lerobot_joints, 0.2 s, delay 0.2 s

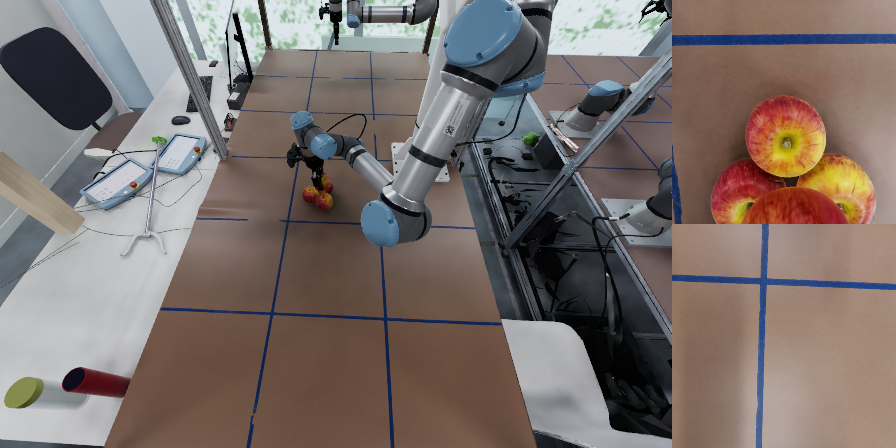R joints 90 -97 97 -91 131 -2, 430 -844 209, -3 -5 -100, 3 -100 5, 88. L joints -44 -118 -97 -85 -128 -52, 462 261 110, -18 0 -98, -2 -100 0, 71. Camera 370 1104 1006, 2 -57 -82, -100 -3 0
{"right_j1.pos": 90.0, "right_j2.pos": -97.4, "right_j3.pos": 97.4, "right_j4.pos": -90.9, "right_j5.pos": 131.1, "right_j6.pos": -2.4, "right_grip.pos": 100, "left_j1.pos": -43.8, "left_j2.pos": -118.5, "left_j3.pos": -96.9, "left_j4.pos": -84.8, "left_j5.pos": -127.8, "left_j6.pos": -52.5, "left_grip.pos": 81}

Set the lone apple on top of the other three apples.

{"right_j1.pos": 90.0, "right_j2.pos": -97.4, "right_j3.pos": 97.4, "right_j4.pos": -90.9, "right_j5.pos": 131.1, "right_j6.pos": -2.4, "right_grip.pos": 100, "left_j1.pos": -43.3, "left_j2.pos": -118.8, "left_j3.pos": -93.9, "left_j4.pos": -87.9, "left_j5.pos": -127.6, "left_j6.pos": -53.0, "left_grip.pos": 41}
